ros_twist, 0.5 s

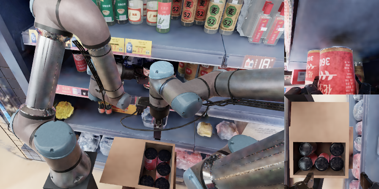R 160 -37 -272, 0 -4 -100, 100 -9 0, 88. L 464 8 -215, 32 -88 -35, 94 35 -1, 66. Camera -328 -6 373, 74 6 -67, 8 -100 0

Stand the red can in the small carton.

right_twist: {linear: {x: 0.026, y: 0.011, z: 0.052}, angular: {x: 0.01, y: 0.00, z: 0.00}}
right_gripper: {position: 0.087}
left_twist: {linear: {x: -0.059, y: 0.003, z: 0.004}, angular: {x: 0.00, y: 0.00, z: -0.11}}
left_gripper: {position: 0.025}
